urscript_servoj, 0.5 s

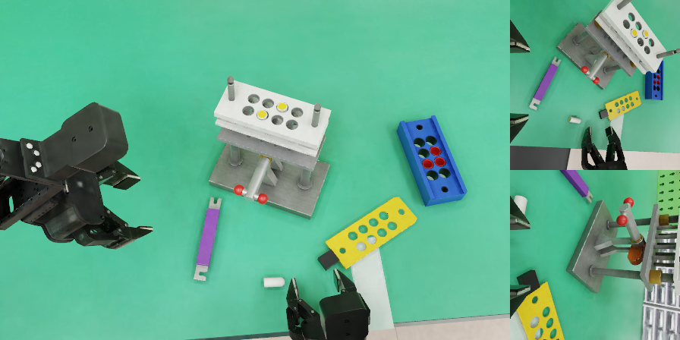R joints -16 -36 78 -106 -46 -1 -61, 383 -48 38, 89 12 -45, 16 -99 4, 55. L joints -67 71 -76 -121 48 44 -36, 432 182 222, 21 -56 -80, -96 -25 -7, 60. Camera 150 52 831, 47 -2 -88, -5 -100 0
servoj([-0.2751, -0.6311, 1.3626, -1.8551, -0.7966, -0.0261, -1.0681]) # right
rq_move(124) # right
servoj([-1.1729, 1.2452, -1.3217, -2.1200, 0.8328, 0.7630, -0.6262]) # left
rq_move(112) # left

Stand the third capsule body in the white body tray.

servoj([-0.2222, -0.8995, 1.2233, -1.7897, -0.8567, -0.2436, -0.7604]) # right
rq_move(73) # right
servoj([-0.8606, 1.0429, -1.4520, -1.7003, 0.7037, 0.0686, -0.6771]) # left
rq_move(159) # left
